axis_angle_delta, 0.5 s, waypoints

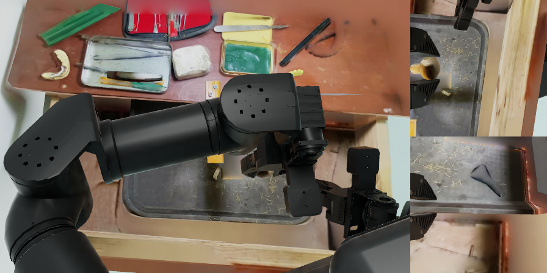R 93 -122 29, 31 17 -94, -27 -93 -25, 20. L 170 -15 178, -17 8 -98, 28 96 3, 35. Camera 213 135 1056, 6 -8 -100, -34 -94 5

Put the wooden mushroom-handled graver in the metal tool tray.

right position: 1.1 0.1 3.0; rotation: -0.91 0.34 -0.23 5.0; gripper: 0.0
left position: 7.1 4.3 9.9; rotation: 0.01 -0.02 1.00 27.2; gripper: 0.0
